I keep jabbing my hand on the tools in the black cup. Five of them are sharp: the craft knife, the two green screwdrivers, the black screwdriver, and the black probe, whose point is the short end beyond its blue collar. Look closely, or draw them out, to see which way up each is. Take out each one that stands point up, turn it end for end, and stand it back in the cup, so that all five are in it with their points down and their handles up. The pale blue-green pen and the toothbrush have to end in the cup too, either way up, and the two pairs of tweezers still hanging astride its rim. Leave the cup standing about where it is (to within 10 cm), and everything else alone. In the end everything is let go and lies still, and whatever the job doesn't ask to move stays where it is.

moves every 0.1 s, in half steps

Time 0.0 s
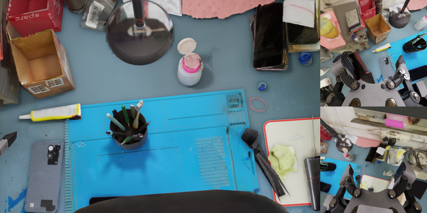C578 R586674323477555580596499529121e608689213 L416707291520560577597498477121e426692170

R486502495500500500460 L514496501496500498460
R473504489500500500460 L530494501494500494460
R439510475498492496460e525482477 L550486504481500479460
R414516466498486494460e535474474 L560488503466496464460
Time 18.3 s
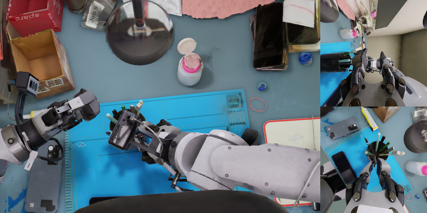C578 R489727286442575532543495590011e602671252 L470704302585497552499400496032e378653223

R500500498500500500495
R500500500500500500495
R500500500500500500495
hold
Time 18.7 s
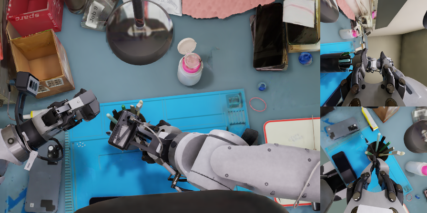C578 R489727286442575532543495590003e603671252 L470704302585497552499400496032e378653223

hold
R498488502
R496474504
R504438506500502510498
R514412509499506522498
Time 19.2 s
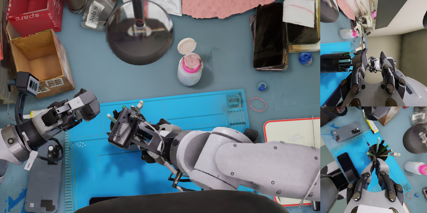C578 R488722286440574530543498590003e603670252 L470704302585497552499400496032e378653223

R541420514496516542498
R559440513491522558498
R572472509485524557498
R570484509485524557498 Le500510490
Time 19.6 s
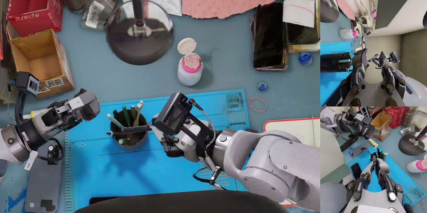C578 R497705288417543536550525583003e620666234 L470704302585497552499400496032e378653223

R560496507485524559498e540496416 Le500512490
R552506505485524557498e521508433
R538514498485524559498 L502502498498506500500
R528516497485524559498 L502500500498510500500
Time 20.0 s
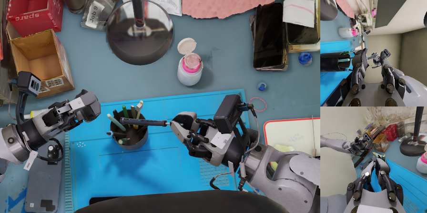C578 R506703289413507549544554572003e624668222 L470704302587497550499400497032e378654223

R514522495483522561498 L498500502494520502500
R500522492485520561498 L500500500492532502500
R482516495485518557498 L498496506494534504500
R468504498487518553498 L498498504492534504500
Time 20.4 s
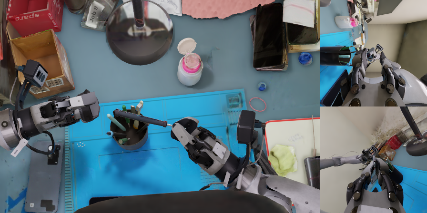C578 R506705289425476562526576560003e616680219 L471705300596502529501400503032e380655227

R468490506492512534498e449558485 L498494506494524502500e515518517
R468482506495504514498e468532490 L498496506498514500500e512518509
R488482509500502506498 L498498500500508498500
R494492502
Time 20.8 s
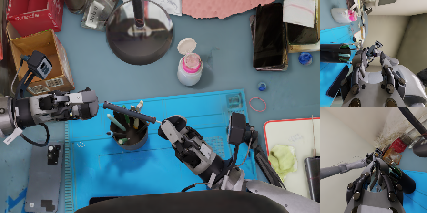C578 R502703290430470565519580557003e610687217 L471704301598503520502400505032e382656230

hold
hold
hold
hold
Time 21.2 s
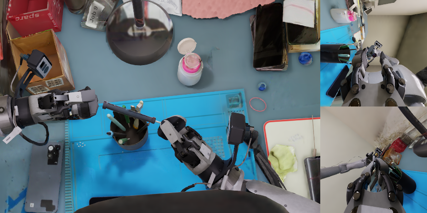C578 R501703290430470565519580557003e610687217 L471704301598503519502400504032e382657230

hold
hold
hold
L514498493500498504500
L529494485500496508500
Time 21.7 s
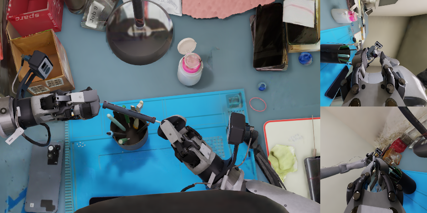C578 R501703290430470565519580557003e610687217 L473704301598505521504400505032e382656229

L543494478
L549496478
L533498486
L514500491
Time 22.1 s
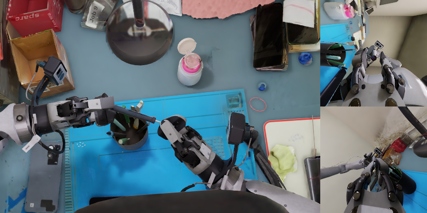C578 R501703290430470565519580557003e610687217 L480703298598506521505400505032e381656229

L502502498
L502502496
L502500496502500500467
L502500498502500500467
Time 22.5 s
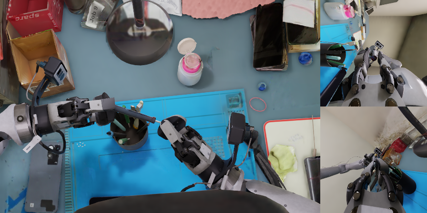C578 R501703290430470565519580557003e610687217 L480703297598506521505400505019e381656229

L500502498500500502480
L500502498500500502485
L500500498500500500485
L500500498500502500485
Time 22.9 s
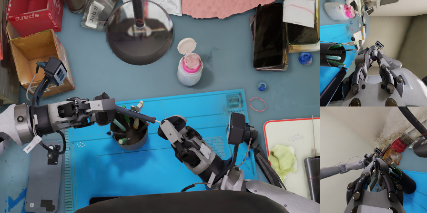C578 R501703290430470565519580557003e610687217 L480703297598506521505400505015e381656229

R500500502500500500517
R502498502500500500517
R502498502500500500512
R500500500
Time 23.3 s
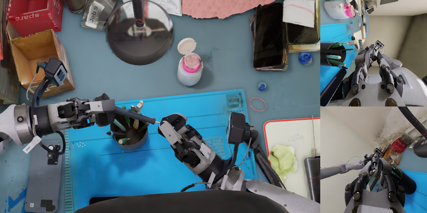C578 R501703290430470565519580557018e610687217 L480703297598506521505400505015e381656229

hold
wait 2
R516502495
R530504491
R555514491499498484500 L488506503502500502490
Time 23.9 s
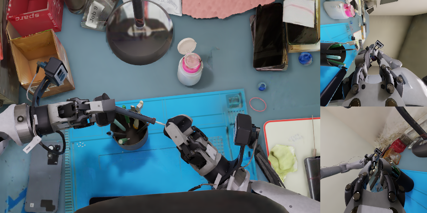C578 R505703289429471565520579557018e613683217 L480704297598506520505400505015e381656229

R572522492498494468500 L476512505
R564524499497490448500 L457514512515506517490
R544522506497488434500 L443512517527514531490
R531512512499486432500 L457492522536518542490
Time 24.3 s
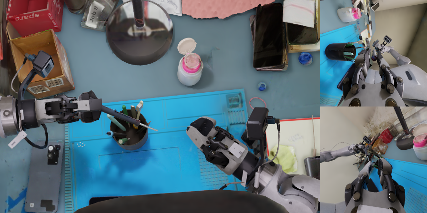C578 R515709289420498560541571557018e624669216 L473706298598516516517402494015e381653229

R527512513499484432500 L477480519542520546490
R521510517499484432500 L500470510544524544490e490472498
R517510519499486432500 L508476504544524546490e492476498
R511506519501486438500e495500520 L520480493544524544490
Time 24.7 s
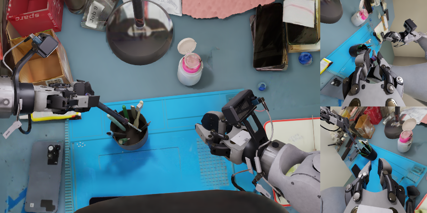C578 R521715291426547549567540562018e629659219 L471704300587549509548423457015e379647230

R507504520501486444500e487518529 L525484487542524544490
R499502520502492464500 L529492481538522542490
R493500518503494482500 L531496479536520538490
R496504508500496492500 L527500481525516525490
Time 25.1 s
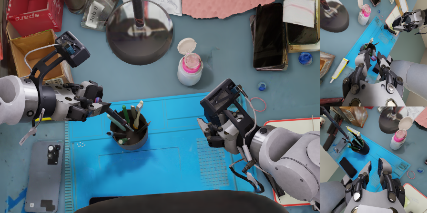C578 R522717294437564545571523567018e627661224 L476703298570570514559454433015e378643231

R498500504 L523500485515510515490
L508502492506504508490
L504500492
hold
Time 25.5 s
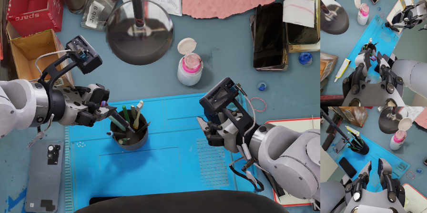C578 R521717295437564545571523567018e626662224 L478703296567573515559460430015e379643233

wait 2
L502508496506504504490
L504516494510508510490
L523524483521516525490
L537526472532524536490
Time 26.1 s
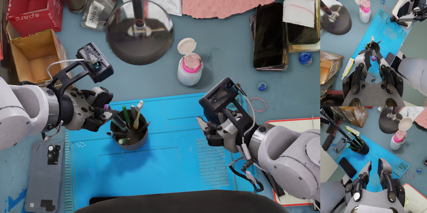C578 R521717295437564545571523567018e626662224 L479708295558579519558477422015e381643236

L554534453538532540490
L557548449542534546490
L550562450530528536490
L538570460519520521490e541546530
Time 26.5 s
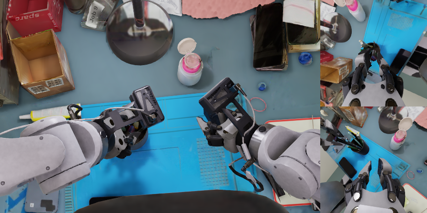C578 R521717295437564545571523567018e626662224 L488716288540586531544512411015e388647245

L515562477508510510490e522542507
L507550484
L500526500
L498514498
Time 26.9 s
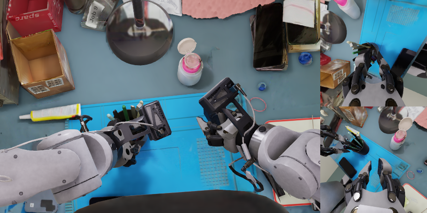C578 R521717295437564545571523567018e626662224 L490726285538587532539517410015e391652245

hold
hold
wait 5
L500500500500500500514
L500500500500500500508
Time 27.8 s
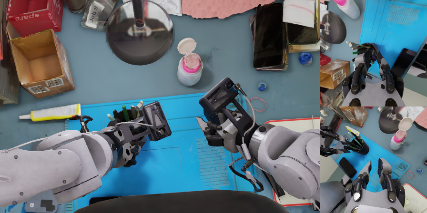C578 R521717295437564545571523567018e626662224 L490726285538587532539517409020e391653245

L500500500500500500505
hold
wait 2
L502486498
L502472496
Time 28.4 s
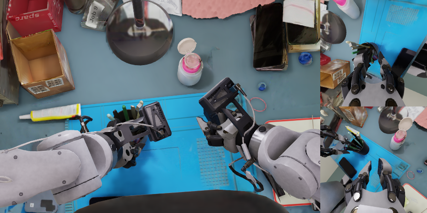C578 R521717295437564545571523567018e626662224 L490725285538587532539516409023e390652245

L498446502494496494500
L492430508489492487500
R488500499500500500506 L485444517477486471500
R474500499500500500506 L481468519466480456500
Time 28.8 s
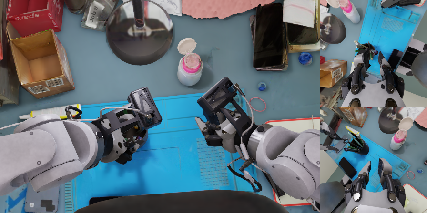C578 R520717295438564545571522567021e625663226 L489714285550584522545496411023e385648241

R440494499 L471486525458474452500e465506440
R414488498 L473490523458474452500e474512451
R398486495 L473492525458474454500
R396490495 L473492523456474454500
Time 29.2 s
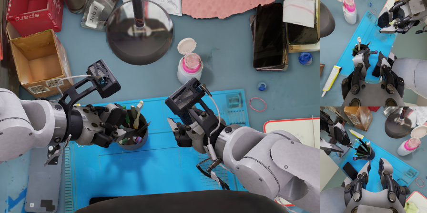C578 R505716294439565545572522566023e616672233 L485711288575565509550453427023e380650231

R424502496 L471492525456474452500
R454510498e463532512 L471494525458476452500
R484510501e482518499 L471494527458476454500
R494504498 L473494525456476454500
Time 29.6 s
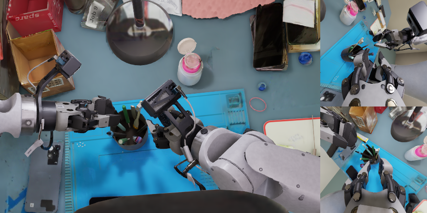C578 R496717294437564545571523567023e609678237 L480708293593536507536418456023e380653228

R500502502 L475494521456478454500
L475494521456478454500e515544489
L477494523460480456500e515544487
L475492523464480458500
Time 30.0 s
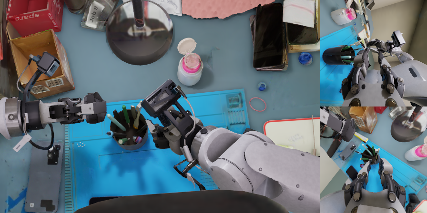C578 R496717294437564545571523567023e609678237 L475705298599507515509401487023e383660227

L477492521475486473500
L479492517487494485500
L489490511494498494500
L498496504
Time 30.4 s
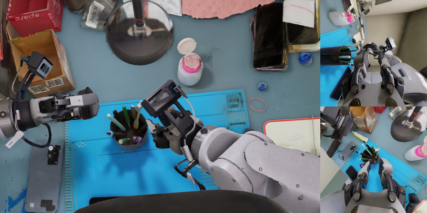C578 R496717294437564545571523567023e609678237 L471704300598499520500400497023e384662226

L502496500
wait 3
R496512502504502504500
R490524504508504508500
R484554495506504506500
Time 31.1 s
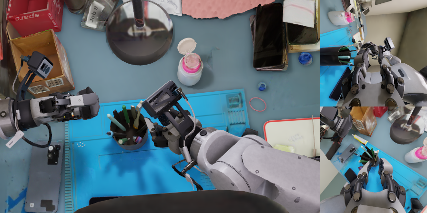C578 R495720296436559549571522566023e608680235 L471704300598499520499400497023e384662226

R480572491504502506500
R483566489
R488550491
R492524496500500500495
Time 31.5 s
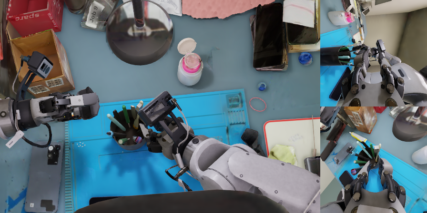C578 R492731295435557550571523566023e605684233 L471704300598499520499400497023e384662226

R496512496500500500495
R500504498500500500494
R500502498498500500494
R500502498498500500494
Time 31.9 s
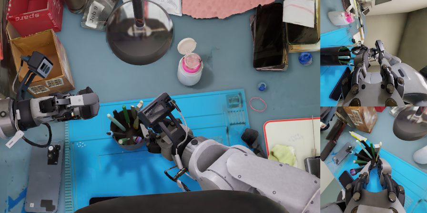C578 R492731294435557550571523566015e605685232 L471704300598499520499400497023e384662226

R500502498500500500494
R500500500500500500495
R500502498500500500495
R500502498500500500495
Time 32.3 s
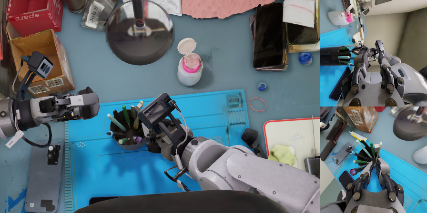C578 R492731294435557550571523566008e605685232 L471704300598499520499400497023e384662226

R500500500500500500495
R500500500500500500495
R500500500500500500495
R498484500500500500495
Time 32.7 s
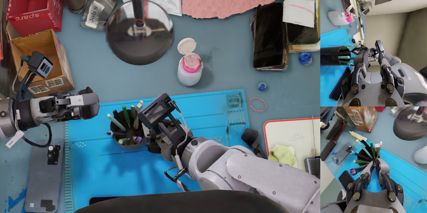C578 R492732294435557550571523566005e605685232 L471704300598499520499400497023e384662226

R494470500
R500428504502502506495
R508396504502504510495
R530390503504512534495
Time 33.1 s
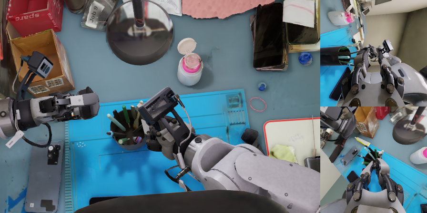C578 R492720294434556550571526565005e607683233 L471704300598499520499400497023e384662226

R546402498505520556495
R561448491499524562495
R553470487499524564495
R543492486499524562495e506514412
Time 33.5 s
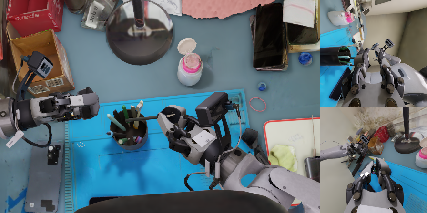C578 R500702293425518563561556557005e617679217 L471704300598499520499400497023e384662226

R533502486497524564495e482532423
R519514487497526566495
R507520486497524566495
R487522489497522562495 L502500502502500498500
